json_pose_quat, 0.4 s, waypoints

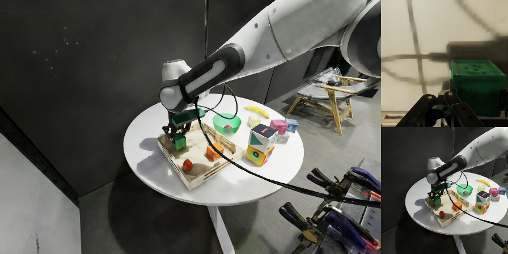R 737 253 53, 1 3 -100, 2 100 3, 49. Camera 277 484 476, 69 -45 -57, -57 -82 -4
{"arm": {"position": [0.737, 0.253, 0.053], "rotation": [0.003, 0.010, 1.000, 0.017], "gripper": 0.049}}

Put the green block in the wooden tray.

{"arm": {"position": [0.739, 0.249, 0.043], "rotation": [0.001, 0.024, 1.000, -0.002], "gripper": 0.009}}
